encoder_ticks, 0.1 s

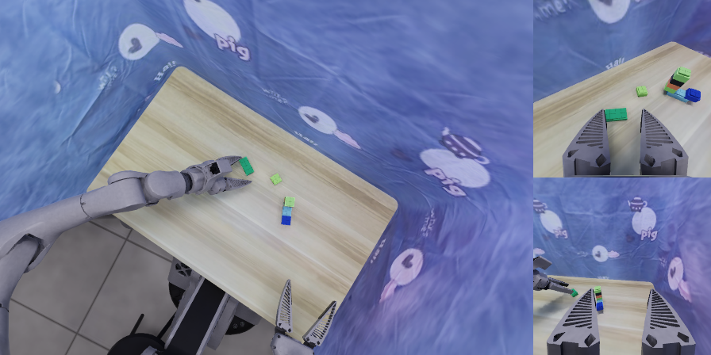R joints -144 4 8 -167 6 -23 6, 359 -248 254, 94 2 -34, 1 -100 -2, 119. L joints 31 51 52 -107 -63 54 5, 592 81 72, 47 -41 -78, -66 -75 0, 80. Camera 498 -51 1012, 11 5 -99, 43 -90 0
415,2090,2134,145,2111,1781,2118,119,2406,2626,2634,835,1327,2662,2100,80

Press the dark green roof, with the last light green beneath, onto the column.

415,2090,2134,145,2111,1781,2118,119,2422,2631,2622,835,1312,2659,2121,81
